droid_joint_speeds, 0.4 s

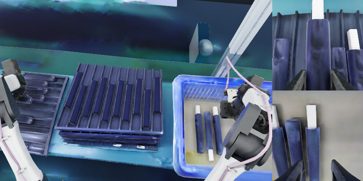R joints -26 129 90 -45 -2 -28, 395 -413 149, 9 0 -100, 4 -100 0, 37. L joints 30 142 91 -16 -33 -51, 399 561 108, 1 63 -78, 100 -4 -2, 31. Camera 8 -46 1051, 46 3 -89, 10 -100 2

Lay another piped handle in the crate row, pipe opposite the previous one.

[0.13, -0.36, -0.24, 0.06, 0.13, -0.38, 0.31, -0.04, -0.57, -0.63, 0.34, 0.30, 0.57, 1.00]
